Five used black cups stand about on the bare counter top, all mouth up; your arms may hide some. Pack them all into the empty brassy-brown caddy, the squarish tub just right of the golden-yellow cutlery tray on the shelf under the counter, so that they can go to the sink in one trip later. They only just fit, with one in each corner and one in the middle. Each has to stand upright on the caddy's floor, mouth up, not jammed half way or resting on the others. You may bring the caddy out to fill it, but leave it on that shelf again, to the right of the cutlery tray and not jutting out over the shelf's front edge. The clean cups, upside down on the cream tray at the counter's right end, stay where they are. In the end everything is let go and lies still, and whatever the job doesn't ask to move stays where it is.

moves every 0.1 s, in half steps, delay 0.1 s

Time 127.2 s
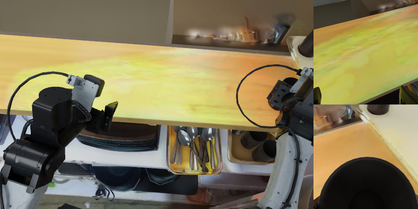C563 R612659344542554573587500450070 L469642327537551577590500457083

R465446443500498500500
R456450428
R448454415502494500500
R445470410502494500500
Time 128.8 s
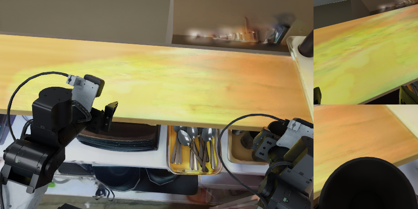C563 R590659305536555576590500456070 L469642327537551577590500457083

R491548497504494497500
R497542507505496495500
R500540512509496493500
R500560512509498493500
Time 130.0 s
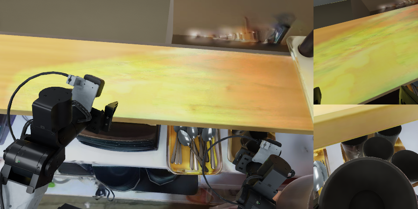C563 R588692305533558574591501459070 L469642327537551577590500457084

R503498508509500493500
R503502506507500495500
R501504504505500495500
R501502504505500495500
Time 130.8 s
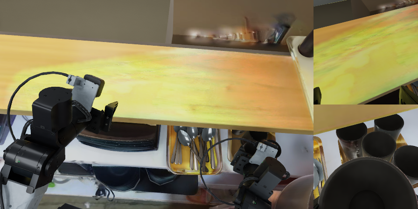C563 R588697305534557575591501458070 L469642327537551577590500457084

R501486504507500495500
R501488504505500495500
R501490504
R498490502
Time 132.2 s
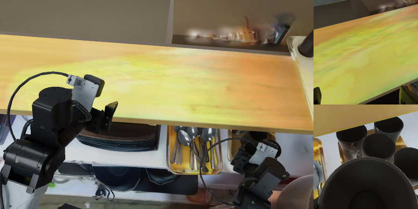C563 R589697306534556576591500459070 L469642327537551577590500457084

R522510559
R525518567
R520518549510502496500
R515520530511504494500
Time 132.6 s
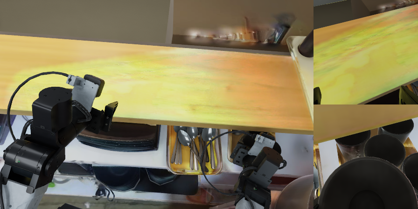C563 R591703313532559574592500460070 L469642327537551577590500457084

R508522515513504494500
R506534509508502497500
R504518510508502497500
R503514508508502497500
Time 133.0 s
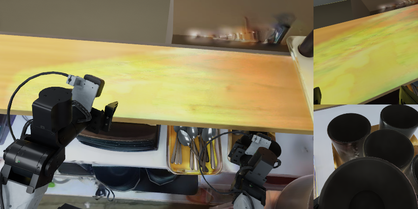C563 R592709315533557575591500459070 L469642327537551577590500457084

R503512508508502497500
R503518506506500497500
R503514506
R503506506
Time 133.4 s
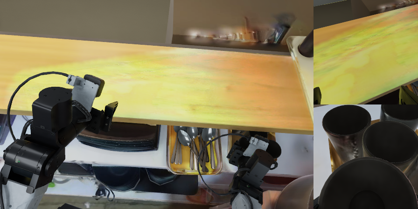C563 R592713315534557575591500459070 L469642327537551577590500457084

R501506506
R501508504
R501512504
R501512504
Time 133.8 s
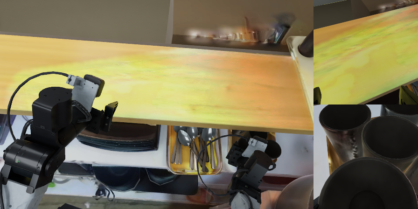C563 R592716316534556576591500459070 L469642327537551577590500457084

R501506504
hold
hold
hold
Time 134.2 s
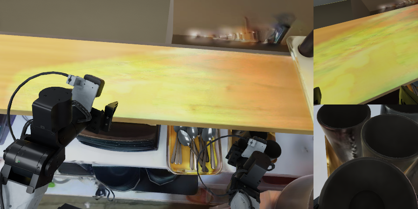C563 R592717316535555576591500459070 L469642327537551577590500457084

R498502500500500500519
R498502500500500500519
R498502500500500500512
R498504498
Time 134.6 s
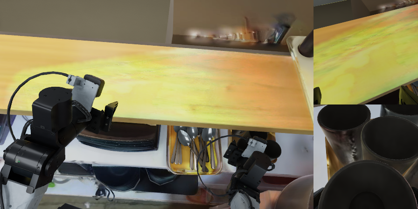C563 R592716316535554577591500459087 L469642327537551577590500457084

R498506498
R496506499
R492494487
R486480478
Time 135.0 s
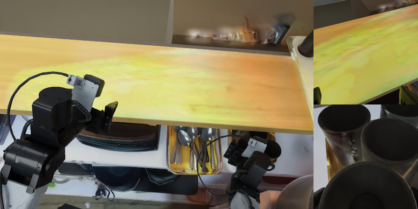C563 R592716316535553577591500459088 L469642327537551577590500457084

R479456455
R470440438494500503500
R466434426491500506500
R465434422487500508500
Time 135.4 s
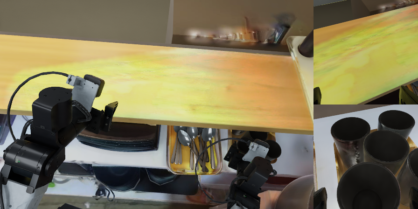C563 R590706311537548580591499459088 L469642327537551577590500457084

R469462432482500511500
R469486442480498511500
R473514460480496513500
R481516473483496509500
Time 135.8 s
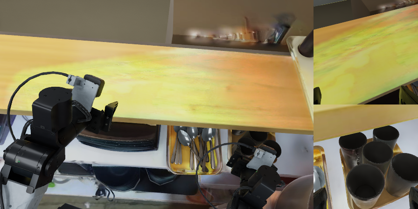C563 R587694303538548579590499457088 L469642327537551577590500457084

R487510484489496506500
R493498491494498503500
R495492495
R495488495
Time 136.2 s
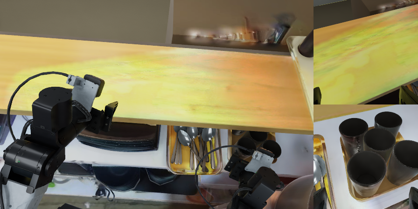C563 R585698301536553577591500458088 L469642327537551577590500457084

R495488497
R495488497
R497488496
R499488494
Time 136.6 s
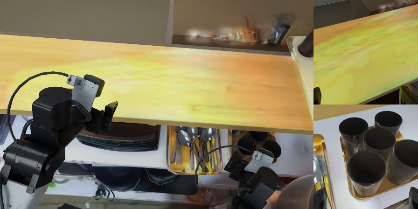C563 R585698301536553577591500458088 L469642327537551577590500457084

R499488494
R495488497
R495488497
R497486496
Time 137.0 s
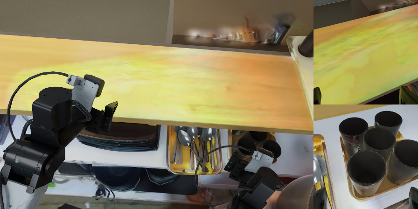C563 R585698301536553577591500458088 L469642327537551577590500457084

R497488496
R497488496
R497488496
R499488494
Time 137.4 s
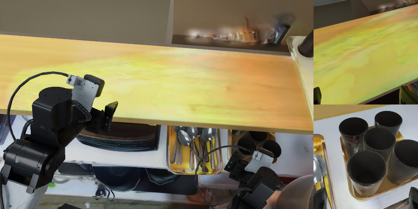C563 R585698301536553577591500458088 L469642327537551577590500457084

R497488496
R495488497
R497488496
R497488496
R497488496
done
